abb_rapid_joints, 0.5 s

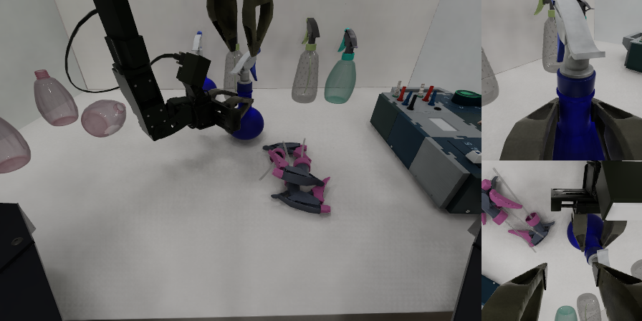R joints 49 16 -2 -10 73 -83, 320 -8 221, 12 -7 -99, 72 70 4, 44. L joints -31 46 36 14 -79 -4, 393 -10 91, 67 -74 -9, -74 -67 1, 27. Camera -116 -8 310, 80 1 -60, 1 -100 -1
T_ROB_R: MoveAbsJ [49.4,15.8,-1.7,-9.9,73.3,-83.3], vmax, fine, tool0;
T_ROB_R: g_MoveTo 44.1;
T_ROB_L: MoveAbsJ [-30.7,46.2,35.8,14.4,-79.5,-3.8], vmax, fine, tool0;
T_ROB_L: g_MoveTo 27.4;

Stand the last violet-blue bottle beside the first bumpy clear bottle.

T_ROB_R: MoveAbsJ [54.2,10.3,17.3,-20.9,60.5,-79.3], vmax, fine, tool0;
T_ROB_R: g_MoveTo 45.2;
T_ROB_L: MoveAbsJ [-34.8,46.4,21.3,-2.9,-65.2,-0.8], vmax, fine, tool0;
T_ROB_L: g_MoveTo 0.0;
